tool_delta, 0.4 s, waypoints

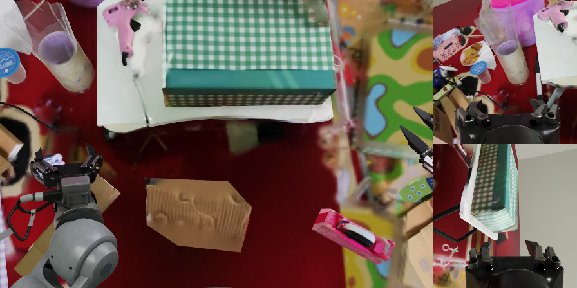R 372 701 223, -55 24 80, -5 -96 26, 61. L -285 833 204, -36 61 70, 92 33 19, 85. Camera 1055, 3 97 25, 100 -3 0

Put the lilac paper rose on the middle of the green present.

R500500500500500500499 L439478532508466456511
